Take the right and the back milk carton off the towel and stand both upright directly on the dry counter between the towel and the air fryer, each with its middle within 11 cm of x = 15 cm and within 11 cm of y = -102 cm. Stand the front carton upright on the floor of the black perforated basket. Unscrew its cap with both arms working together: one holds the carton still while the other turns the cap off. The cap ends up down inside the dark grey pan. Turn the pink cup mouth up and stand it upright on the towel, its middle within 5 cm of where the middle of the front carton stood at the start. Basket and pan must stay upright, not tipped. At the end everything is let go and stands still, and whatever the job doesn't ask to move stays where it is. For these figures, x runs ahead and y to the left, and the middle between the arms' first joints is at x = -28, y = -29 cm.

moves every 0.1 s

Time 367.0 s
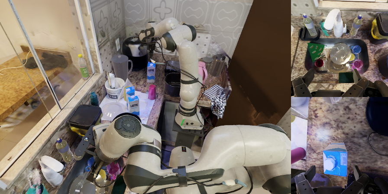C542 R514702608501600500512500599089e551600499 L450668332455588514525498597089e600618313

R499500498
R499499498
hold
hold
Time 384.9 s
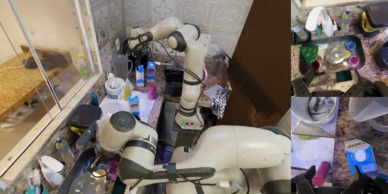C542 R485701573503600499515501599089e557595487 L450672342460590518541500591089e595614308

R497504460502512503500 L495502526499511498500
R496505454502514503500 L495503530498513498500
R496504464501511503500 L496501525499510499500
R496504462501511503500 L496502527499511499500
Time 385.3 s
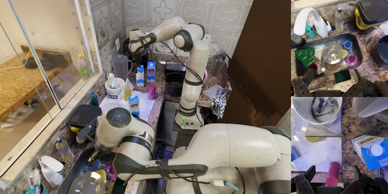C542 R484702561503600499527500596089e564593484 L450673348463591520550501587089e591611306

R497503461501512503500 L496502528499511498500
R496504456502514503500 L496503531499513498500
R496504465502511503500 L496501525499510498500
R496504463501511504500 L495502526499510498500
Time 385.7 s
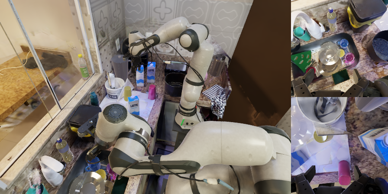C542 R483702550503600499539499592089e570591481 L450675354467592521558502582089e586608304

R497504461501513504500 L495502528499511498500
R496505455501515503500 L496503531499513498500
R497505465501511503500 L496502526499510499500
R496505463501511503500 L496502527499510499500
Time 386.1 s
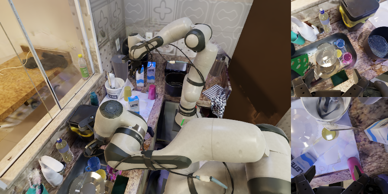C542 R482702538503600499550499586089e575591479 L449676360470593523565503576089e581604303

R496505462501512503500 L496502528499511498500
R495505456501514503500 L497503531499513498500
R496505466501510503500 L497502526499510498500
R496504464501511503500 L496503526499510498500
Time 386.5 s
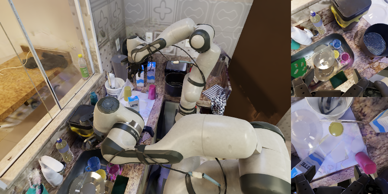C542 R481702527503600500560498580089e579591477 L449678366474594523573503569089e576601303

R496505462500513503500 L496503528499511498500
R495505456500515503500 L496503531499513498500
R496505465500511503500 L496502526500510498500
R495507463500511503500 L496503527499510498500
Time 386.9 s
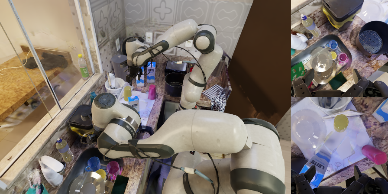C542 R480702516503600501570498571089e582591475 L448679372478595524579503561089e570598304

R495508461499513503500 L496503528499511498500
R494510455499515503500 L496504532499513498500
R494512452498517503500 L496504534499514498500
R494512454498517503500 L496504533499514497500
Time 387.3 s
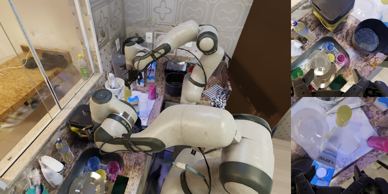C542 R479703504503600502579497561089e584591473 L448681379482595524585503552089e564596306

R495512460498516503500 L496504530499513497500
R496510472498512503500 L496502523499510498500
R496509476497512503500 L497502520499510498500
R496509479497512503500 L498501518499510498500
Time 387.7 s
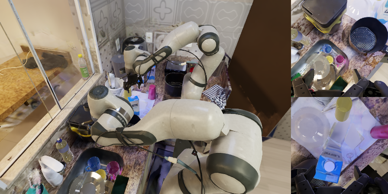C542 R478705496503600503587496550089e584591471 L447682385485596524590503543089e558594308

R496509480497511503500 L499500517500510497500
R496509481497510503500 L500500515500509497500
R497508483497509503500 L501499513500508497500
R497507486497507503500 L502499509500506497500
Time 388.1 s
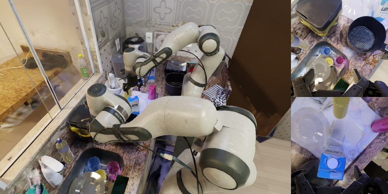C542 R478706492502600503591497542089e584591471 L446683388487596523593503537089e554593310

R497507487497509503500 L502499510500508496500
R497507486497512503500 L502499511499510496500
R497508485497515503500 L502499512499512495500
R497507487497511503500 L502499511499510496500
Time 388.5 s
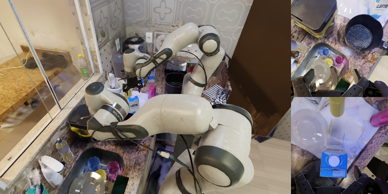C542 R478707490502600502595497532089e584591470 L446684390490597523596502529089e552592311

R498506490497507502500 L501499508500507496500
R498505494497504502500 L502498506500504497500
R498505495497503502500 L502498504501503497500
R498505495497502502500 L503497503501502497500
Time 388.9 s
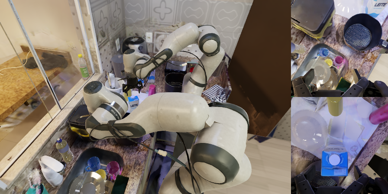C542 R478707489502600502596498528089e584591470 L446684391492597523596502526089e550592312

R498505495497502502500 L503497503501502497500
R499504496497501502500 L502497503
R499503498 L501498502
hold
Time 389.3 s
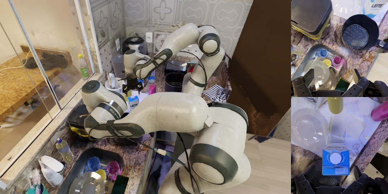C542 R477709488500600500596500526089e584591470 L447683391495597523597500525089e549592312

hold
hold
hold
hold
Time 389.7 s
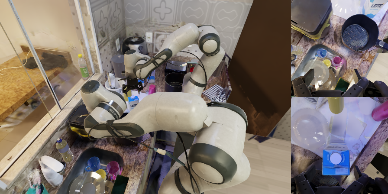C542 R477709488500600499596500527089e584591470 L447683392495597523597499525089e549591312

hold
hold
hold
hold
R500515499 L502503503502501500500
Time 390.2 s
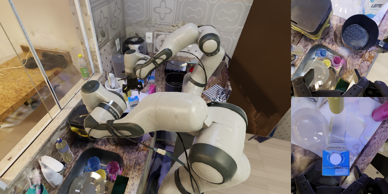C542 R477709488500600499596500527089e584591470 L447683392495597524597499525089e549591312

R500530499 L503507507505503500500
R500529499 L503507506505502501500
R500532499 L503511507506503501500
R498532500 L504514509507503501500
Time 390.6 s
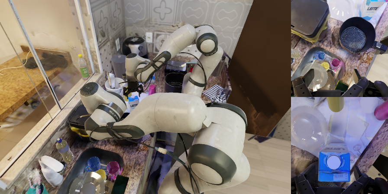C542 R478716488499600499596501527089e581590471 L448684394497596528598497522089e548591312

R498528500 L505516511508504501500
R498526500 L505518512509504502500
R498519500 L504518512509504502500
R498514500 L505518512509503502500
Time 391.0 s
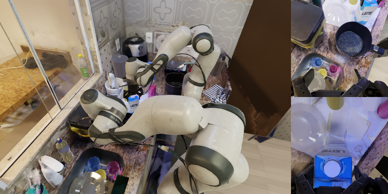C542 R478722488499600499596501527089e576590471 L449688398499593537598494517089e546591311

R498509500500501499460 L505518511509503502500
R498506500500501499460 L505518511509503502500
R498505500500501499460 L505518511509504502500
R500505500500501499460 L505518511509504502500
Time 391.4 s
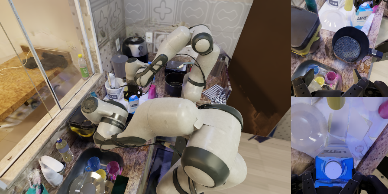C542 R477723488499600499596501527072e575590471 L451692402501589545599493512089e544591311

R500506500500500499460 L505518511508504502500
R501507500500500498460 L504518510508503502500
R501492500500502498460 L504517510508503502500
R501477500500504498460 L504516509507503502500
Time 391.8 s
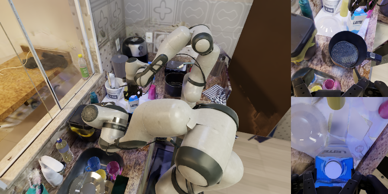C542 R477723488499600499596501527070e576590471 L452695406504585553599492506089e541591311

R501471500500505498490 L503514506505502502500
R500456500500507499490 L502513505505501502500
R497442500501508500490 L502513504505501502500
R494431501501509501490 L502513504505501502500
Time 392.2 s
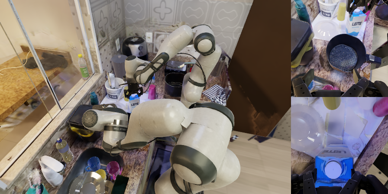C542 R479718488502600499597499522070e579590471 L453698409506581558600491502089e538591312

R494436501501508502490 L502512502503501502500
R494435500501509502490 L502512502503500502500
R496435500501509501490 L502512503503500502500
R496432499502510500490 L502513503504501502500
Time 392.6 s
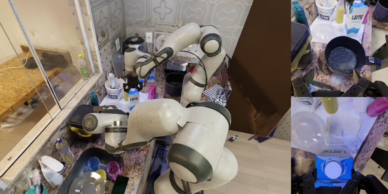C542 R478704488501600498599499516070e587591470 L454699411507578562600491500089e536591313

R495440499502508501490 L501512501503501502500
R492442489502509501490 L501513501503501502500
R489445480501510501490 L502513502503500502500
R487444472501511500490 L503514504503501502500
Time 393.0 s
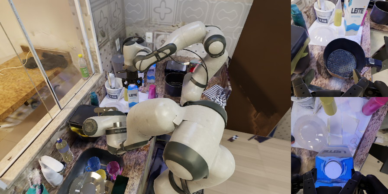C542 R477693484501600498600500509070e591591468 L455701413509575566600491497089e534591314

R488452477501508500490 L502513502
R486461471502508501490 L502513501502500501500
R484470465501509501490 L501513501503500501500
R483475457501510500490 L502513503504501501500
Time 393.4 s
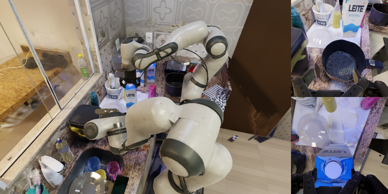C542 R475688476500600499600500503070e591592467 L455703415509572569600492495089e533591316

R484477462501508500490 L502512501
R482479461501508500490 L503512502502501501500
R480479460501509500490 L504511503503502500500
R477480455500510500490 L504511504504502500500
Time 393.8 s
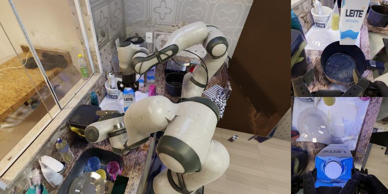C542 R472687464500600499600500496070e589591466 L456705416511569571599493493089e531591318

R479480461500509500490 L502510503503501500500
R478485460500509500490 L501511503503501500500
R477490460500510500490 L502511505503502500500
R476494456500510500490 L502512506503502500500
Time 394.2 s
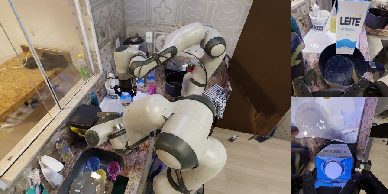C542 R470688453501600499599499489070e585591465 L457707418512566575599493490089e529591320

R477493463500508501490 L501511504
R478504471500508502490 L501512504502501500500
R480514479500509502490 L501512504503502500500
R482523483500510502490 L501512505504502500500
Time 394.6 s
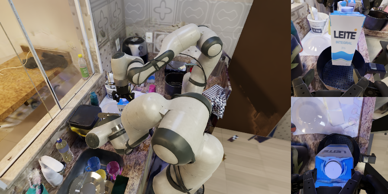C542 R466694445502600499598498483070e579591464 L458709420514562577599494487089e527591323

R485519487500509502490 L500512503
R488523490501509502490 L501513503502501500500
R490525494501509502490 L502513504502502500500
R491529496501510503490 L502513505503502499500
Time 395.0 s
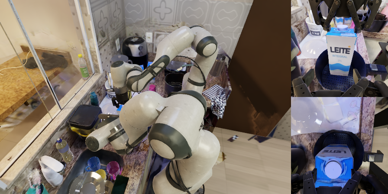C542 R465706443502600498597497475070e572591464 L459711422516558580599494484089e525592327

R491521498502508503490 L501512503
R491523498502506502490 L501514504502501500500
R490525499502504503490 L503516505503502500500
R489520499502503503490 L503515504503502500500
